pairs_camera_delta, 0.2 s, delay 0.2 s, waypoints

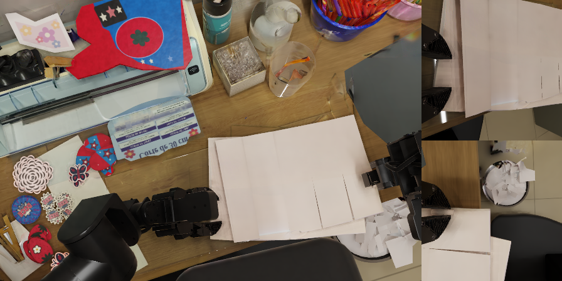R 333 78 1152, -4 18 98, -96 25 -9, 9. L 3 145 1147, 57 8 82, 13 98 -18, 40. Camera 1172, 0 -17 -98

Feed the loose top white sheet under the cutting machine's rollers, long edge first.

R: position x=-2 y=+17 z=-4 rotation rx=-0.5 ry=-0.5 rz=-0.3 grip=-9 | L: position x=-1 y=+0 z=+0 rotation rx=+0.4 ry=-0.4 rz=+0.0 grip=-1
